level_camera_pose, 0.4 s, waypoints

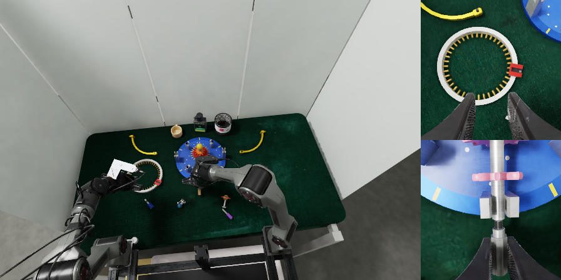R -51 1003 395, -1 99 17, 100 -1 9, 13. L -332 869 366, 16 82 55, 95 1 -30, 29. Camera 1051, -1 85 53, 100 1 0
R487751349499599517600499509013 L417717342516582555595501470029

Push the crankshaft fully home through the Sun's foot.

R487751353499599517600500509000 L417717342516582555595501470030
